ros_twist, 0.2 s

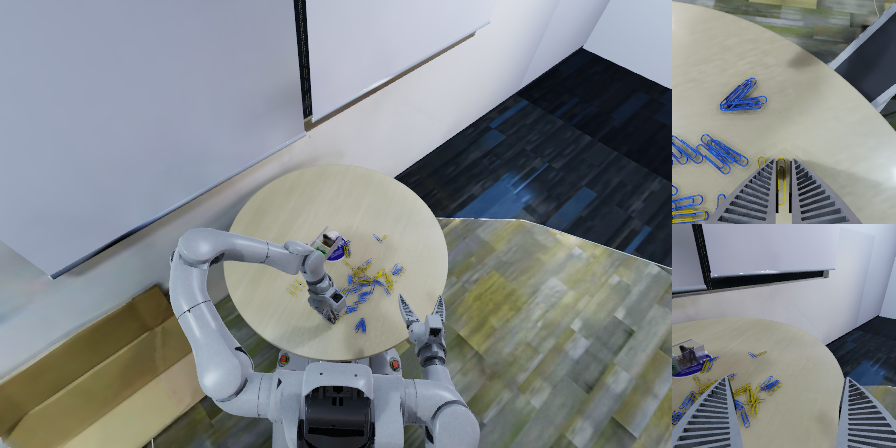R 363 -256 165, 94 1 -34, 0 -100 -1, 119. L 333 24 21, -19 -23 -95, -77 64 0, 13. Camera -142 0 1317, 56 2 -83, 4 -100 0

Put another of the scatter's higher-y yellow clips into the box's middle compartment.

right_twist: {linear: {x: 0.000, y: 0.000, z: 0.000}, angular: {x: 0.00, y: 0.00, z: 0.00}}
right_gripper: {position: 0.119}
left_twist: {linear: {x: -0.001, y: -0.002, z: -0.012}, angular: {x: 0.00, y: 0.00, z: 0.00}}
left_gripper: {position: 0.014}
